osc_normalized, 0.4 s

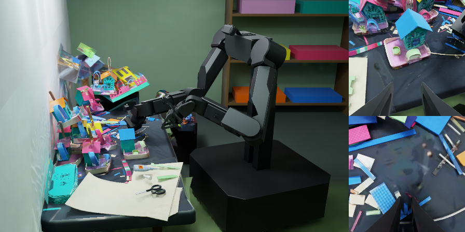R 543 -220 13, 20 -49 -85, -92 -38 0, 15. L 452 71 142, 67 -32 -67, -43 -90 0, 40. Camera 990 1686 810, -32 -88 -34, -94 34 0

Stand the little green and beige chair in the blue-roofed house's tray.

[0.007, -0.002, 0.007, -0.006, -0.009, -0.005, 1.00, 0.000, 0.000, 0.000, 0.000, 0.000, 0.000, 0.16]
